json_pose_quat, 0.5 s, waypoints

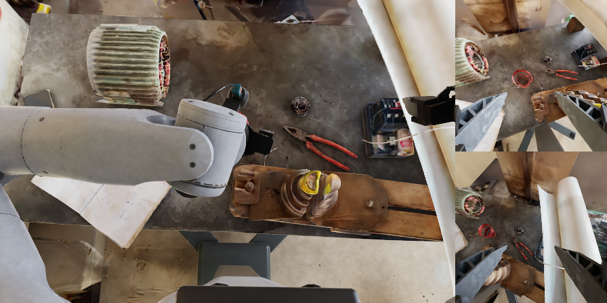R 347 -295 372, 53 16 -84, 27 -96 -1, 82. L 310 14 281, 39 -15 -91, -30 -95 3, 83. Camera 110 25 904, 25 0 -97, 2 -100 0
{"right": {"position": [0.347, -0.295, 0.372], "rotation": [0.046, -0.950, -0.128, -0.283], "gripper": 0.082}, "left": {"position": [0.310, 0.014, 0.281], "rotation": [0.046, 0.966, -0.146, 0.209], "gripper": 0.083}}

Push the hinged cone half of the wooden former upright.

{"left": {"position": [0.226, -0.145, 0.299], "rotation": [0.019, 0.980, -0.153, 0.129]}}
